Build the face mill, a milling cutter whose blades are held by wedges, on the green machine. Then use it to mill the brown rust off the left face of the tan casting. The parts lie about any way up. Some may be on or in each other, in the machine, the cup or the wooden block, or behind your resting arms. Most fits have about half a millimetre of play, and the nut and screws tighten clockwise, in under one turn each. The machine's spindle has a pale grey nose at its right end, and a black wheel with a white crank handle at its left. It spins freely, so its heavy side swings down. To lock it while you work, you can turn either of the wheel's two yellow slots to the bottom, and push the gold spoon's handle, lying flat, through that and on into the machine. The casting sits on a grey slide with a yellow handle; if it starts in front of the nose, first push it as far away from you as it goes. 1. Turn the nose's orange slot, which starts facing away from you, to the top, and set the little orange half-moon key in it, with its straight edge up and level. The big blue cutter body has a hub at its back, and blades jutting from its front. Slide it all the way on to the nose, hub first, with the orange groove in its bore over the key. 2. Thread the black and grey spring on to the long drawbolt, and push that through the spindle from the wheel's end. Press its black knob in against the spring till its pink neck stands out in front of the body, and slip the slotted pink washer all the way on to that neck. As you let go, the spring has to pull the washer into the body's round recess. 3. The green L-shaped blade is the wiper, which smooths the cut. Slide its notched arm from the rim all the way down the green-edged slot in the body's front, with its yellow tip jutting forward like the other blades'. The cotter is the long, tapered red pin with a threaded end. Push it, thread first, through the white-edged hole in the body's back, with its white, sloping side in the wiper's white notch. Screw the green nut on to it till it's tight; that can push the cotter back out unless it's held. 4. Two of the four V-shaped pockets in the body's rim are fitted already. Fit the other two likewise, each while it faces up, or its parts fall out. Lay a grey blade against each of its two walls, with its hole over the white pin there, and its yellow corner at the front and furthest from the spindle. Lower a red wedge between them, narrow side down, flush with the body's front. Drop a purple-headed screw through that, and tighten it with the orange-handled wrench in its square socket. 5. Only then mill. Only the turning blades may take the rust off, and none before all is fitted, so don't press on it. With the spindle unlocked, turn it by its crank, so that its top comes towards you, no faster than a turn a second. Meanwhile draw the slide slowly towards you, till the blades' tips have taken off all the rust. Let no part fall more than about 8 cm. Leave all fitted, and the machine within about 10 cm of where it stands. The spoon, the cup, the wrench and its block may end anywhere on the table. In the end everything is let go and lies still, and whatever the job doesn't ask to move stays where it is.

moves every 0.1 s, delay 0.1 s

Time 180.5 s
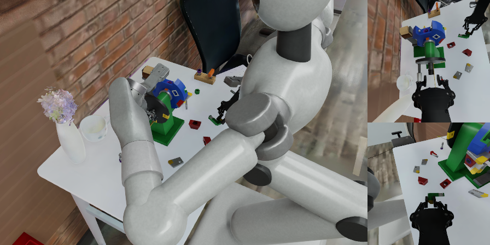C547 R535734468437559449437500578017e620634532 L467698446506582557585526454035e482651332

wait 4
R496500511500502500490
R493501522500503500490
R490502532501504500490
R489502536501504499490
R490501531501503499490
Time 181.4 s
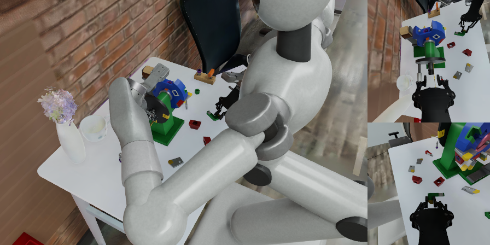C547 R532734478436559451441502581017e621633532 L467698446506582557585526454035e482651332

R490501531502503500490
R490501531501504500490
R491501529501504500490
R494501518
R496505513
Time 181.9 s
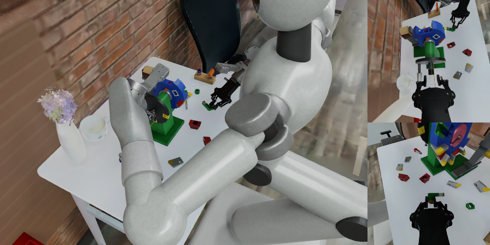C547 R528735491434561456445501584017e621632532 L467698446506582557585526454035e482651332

R496508512501501500490
R497509511
R497508508
R498507506500501500490
R499507502
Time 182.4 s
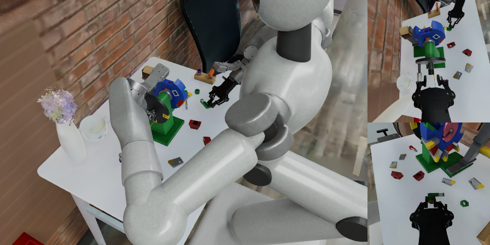C547 R526738496433561457446500584017e619634533 L467698446506582557585526454035e482651332

R501508501
R501508500
R501508500
R500506500
R500504500
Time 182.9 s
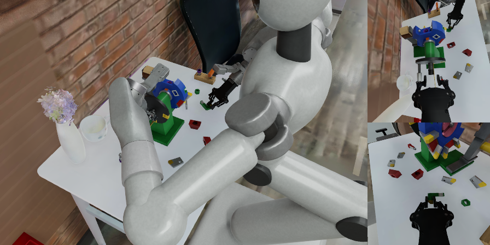C547 R526741496433561457446500584017e617635533 L467698446506582557585526454035e482651332

hold
hold
hold
R501503501
R501504501
R500505500
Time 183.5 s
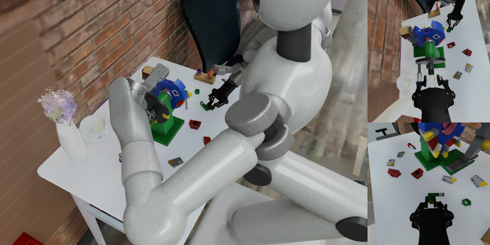C547 R526742496433561457446500584017e616636534 L467698446506582557585526454035e482651332

R500505500
R500503500
R501502501
R500500500
hold
hold
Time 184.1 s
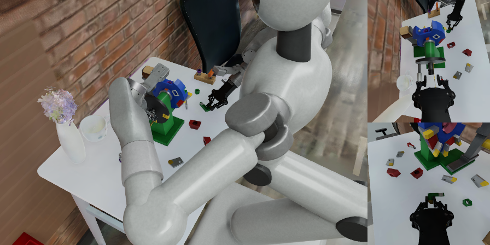C547 R526743496433561457446500584017e615636534 L467698446506582557585526454035e482651332

hold
hold
R500500500500500500514
R500500500500500500512
R500500500500500500510
hold
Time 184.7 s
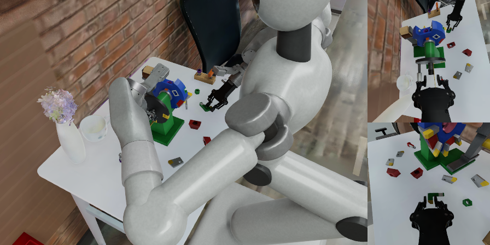C547 R526743496433561457446500584027e615636534 L467698446506582557585526454035e482651332

hold
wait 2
R505496503
R510492506
R515485511
R519481513
